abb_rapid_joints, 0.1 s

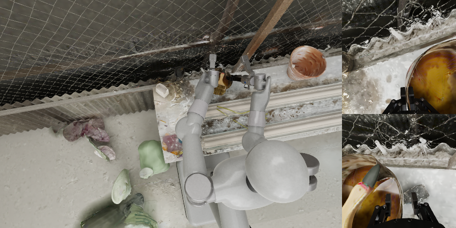R joints 38 -11 21 -71 -51 64 53, 626 -180 138, 56 28 -78, 17 -96 -23, 34. L joints -71 -8 71 -30 -95 51 34, 637 -28 135, 42 -14 -90, -24 -97 4, 5. Camera 98 322 1357, 27 -5 -96, -17 -99 1
T_ROB_R: MoveAbsJ [38.1,-10.8,21.3,-70.8,-51.3,64.1,53.1], vmax, fine, tool0;
T_ROB_R: g_MoveTo 33.8;
T_ROB_L: MoveAbsJ [-71.3,-8.4,71.0,-30.0,-94.9,51.5,34.0], vmax, fine, tool0;
T_ROB_L: g_MoveTo 4.7;

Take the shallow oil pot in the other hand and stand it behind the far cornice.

T_ROB_R: MoveAbsJ [38.3,-10.8,21.4,-70.3,-51.0,63.9,52.7], vmax, fine, tool0;
T_ROB_R: g_MoveTo 0.0;
T_ROB_L: g_MoveTo 0.0;
